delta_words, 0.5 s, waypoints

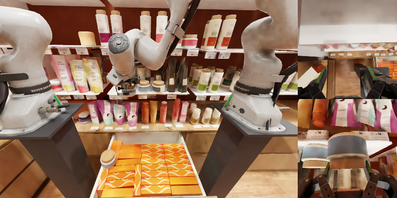R -125 229 623, -9 68 73, -99 1 -13, 76. L -700 -105 547, 0 87 49, 100 -2 4, 91. Camera 851, 1 46 89, 100 -1 0

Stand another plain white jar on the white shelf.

R left 6 up 13 away 63 tipaway 1 tipleft 1 close 40 L open 1
